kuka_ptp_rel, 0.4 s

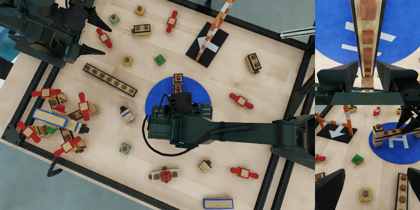R joints 11 31 29 -31 0 0, -38 -225 199, -13 82 -55, 99 16 0, 69. L joints 19 120 83 -49 31 82, 37 54 59, -47 -21 -85, 41 -91 0, 34. Camera 158 31 766, -14 -7 -99, -38 93 -1

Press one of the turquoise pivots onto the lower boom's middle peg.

R: PTP_REL {A1 12.43, A2 23.95, A3 16.81, A4 -14.61, A5 0.94, A6 -0.11}
R: GRIP(49.1)
L: PTP_REL {A1 1.33, A2 -5.24, A3 0.42, A4 -4.63, A5 -1.36, A6 -1.14}
L: GRIP(49.7)
